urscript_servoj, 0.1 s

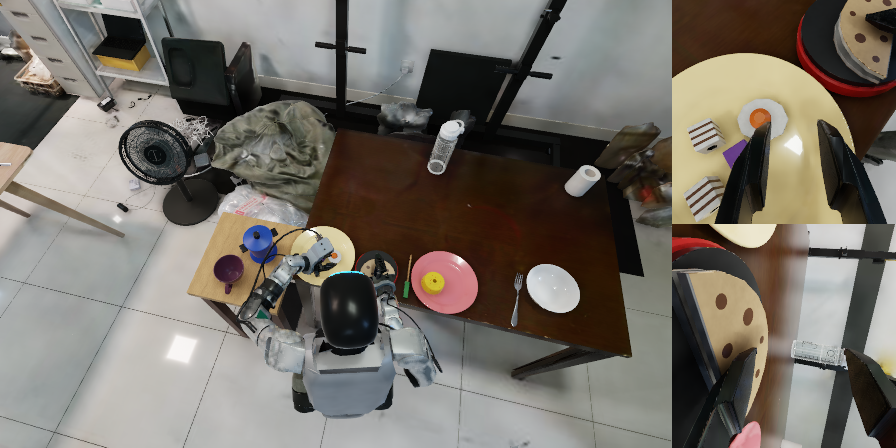R joints 0 -19 23 -19 -79 22 13, 308 -127 84, 97 7 -24, 24 1 97, 64. L joints -50 40 -42 13 -32 23 -38, 331 21 70, 30 -77 -57, -93 -37 1, 32. Camera -149 32 1163, 49 -3 -87, -6 -100 0
servoj([-0.0038, -0.3308, 0.4036, -0.3271, -1.3856, 0.3909, 0.2204]) # right
rq_move(49) # right
servoj([-0.8738, 0.7068, -0.7300, 0.2228, -0.5553, 0.4073, -0.6626]) # left
rq_move(152) # left

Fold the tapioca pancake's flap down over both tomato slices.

servoj([-0.0036, -0.3394, 0.3961, -0.3425, -1.3748, 0.3824, 0.2312]) # right
rq_move(48) # right
servoj([-0.8702, 0.7141, -0.7224, 0.2097, -0.5650, 0.4288, -0.6477]) # left
